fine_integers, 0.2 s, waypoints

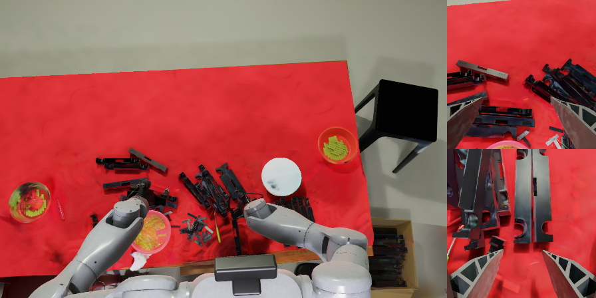R 321 -42 71, 33 16 -93, 45 -89 0, 46. L 375 281 223, 58 -19 -79, -27 -96 4, 83. Camera 49 30 1524, 34 0 -94, -6 -100 -1
32150,-4247,7143,-29283,-6941,-5528,4579,37473,28142,22275,28373,-3724,9587,8260

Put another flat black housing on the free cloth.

31670,-4400,6271,-29507,-6989,-4815,3758,37474,28141,22275,28373,-3724,9587,8260
